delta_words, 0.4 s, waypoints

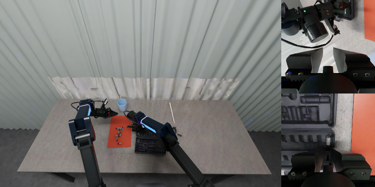R -16 985 479, 1 99 12, -100 1 7, 16. L -172 784 506, 86 46 20, -50 82 28, 22. Camera 1016, 0 74 67, 100 0 0

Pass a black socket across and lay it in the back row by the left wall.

R right 8 up 33 near 2 cw 4 tipleft 1 L right 0 tipaway 0 close 1
